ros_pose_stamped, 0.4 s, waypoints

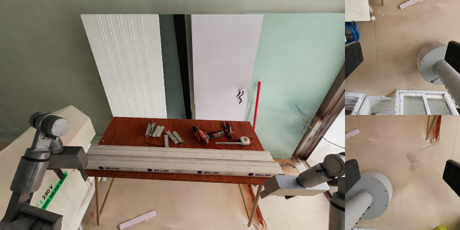R 397 -419 209, 25 3 -97, -1 -100 -4, 94. L 477 430 228, -1 1 -100, -2 -100 -1, 94. Base. Head 0 36. Camera 55 -2 872, 81 0 -59, -1 -100 0
right_pose: {position: {x: 0.3969, y: -0.4190, z: 0.2090}, orientation: {x: -0.992, y: 0.008, z: -0.128, w: 0.018}}
right_gripper: {position: 0.0938}
left_pose: {position: {x: 0.4767, y: 0.4295, z: 0.2277}, orientation: {x: -1.000, y: 0.011, z: 0.003, w: 0.007}}
left_gripper: {position: 0.0940}
base: {forward: 0.0000, left: 0.0000, turn_left: 0.000}
head: {pan: 0.000, tilt: 0.620}

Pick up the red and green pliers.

right_pose: {position: {x: 0.3966, y: -0.4183, z: 0.2091}, orientation: {x: -0.992, y: 0.008, z: -0.128, w: 0.016}}
left_pose: {position: {x: 0.4767, y: 0.4296, z: 0.2277}, orientation: {x: -1.000, y: 0.013, z: 0.004, w: 0.005}}
base: {forward: 0.0203, left: -0.0002, turn_left: 0.000}
